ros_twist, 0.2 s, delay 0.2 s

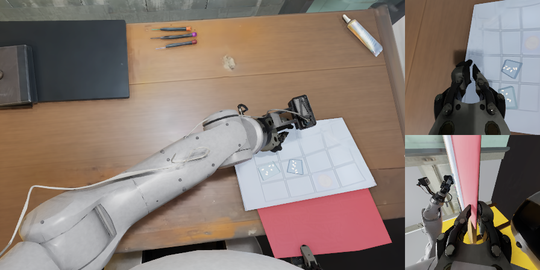R 40 -277 3, 92 1 -39, -39 0 -92, 11. L 327 -255 29, 16 -71 -69, -98 -22 -1, 0. Camera 188 17 788, 19 -9 -98, -8 -99 8

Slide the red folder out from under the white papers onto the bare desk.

right_twist: {linear: {x: -0.025, y: -0.001, z: 0.000}, angular: {x: 0.00, y: 0.00, z: 0.00}}
right_gripper: {position: 0.000}
left_twist: {linear: {x: 0.000, y: 0.000, z: 0.000}, angular: {x: 0.00, y: 0.00, z: 0.00}}
left_gripper: {position: 0.000}
